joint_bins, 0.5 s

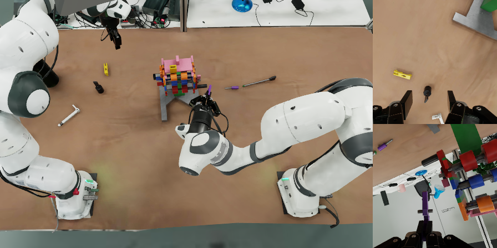R joints 31 10 54 -129 -82 85 -26, 315 -89 323, 95 -24 -21, 29 91 30, 9. L joints -12 16 -12 -89 8 99 37, 589 321 328, -5 8 -100, -88 -48 1, 51. Camera -177 3 1172, 39 0 -92, -1 -100 0

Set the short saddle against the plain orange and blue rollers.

144 148 125 135 84 119 101 1 134 150 139 146 123 122 97 155
